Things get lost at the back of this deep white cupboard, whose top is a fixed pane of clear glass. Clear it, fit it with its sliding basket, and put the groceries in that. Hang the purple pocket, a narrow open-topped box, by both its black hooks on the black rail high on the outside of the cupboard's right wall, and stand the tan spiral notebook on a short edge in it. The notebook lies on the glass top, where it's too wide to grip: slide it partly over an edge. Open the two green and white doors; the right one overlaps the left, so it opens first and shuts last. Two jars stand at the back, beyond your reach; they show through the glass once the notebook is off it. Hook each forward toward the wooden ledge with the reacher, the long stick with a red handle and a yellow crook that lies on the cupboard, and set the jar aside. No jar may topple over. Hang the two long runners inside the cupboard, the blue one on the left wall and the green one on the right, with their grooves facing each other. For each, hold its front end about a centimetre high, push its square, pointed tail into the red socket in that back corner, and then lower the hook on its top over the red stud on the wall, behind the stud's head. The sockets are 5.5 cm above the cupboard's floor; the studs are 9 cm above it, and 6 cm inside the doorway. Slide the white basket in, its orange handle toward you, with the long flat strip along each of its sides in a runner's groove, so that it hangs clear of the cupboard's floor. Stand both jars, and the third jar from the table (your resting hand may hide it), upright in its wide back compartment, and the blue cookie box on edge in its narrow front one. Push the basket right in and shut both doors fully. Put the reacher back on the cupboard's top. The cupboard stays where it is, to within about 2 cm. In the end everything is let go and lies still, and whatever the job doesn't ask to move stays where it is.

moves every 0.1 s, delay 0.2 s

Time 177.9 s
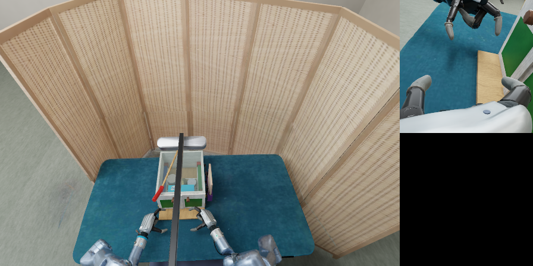C546 R492793364410543497488481597096e579738310 L453794364582549529482474595095e399732310

R499502498
R499502498
R499501498
R499501498
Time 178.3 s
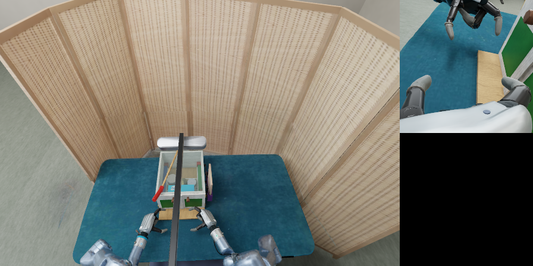C546 R492793364410543497488481597096e579738310 L453794364582549529482474595095e399732310

hold
hold
hold
hold
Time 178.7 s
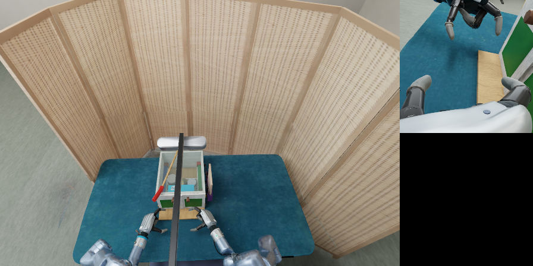C546 R492793364410543497488481597096e579738310 L453794364582549529482474595095e399732310

done
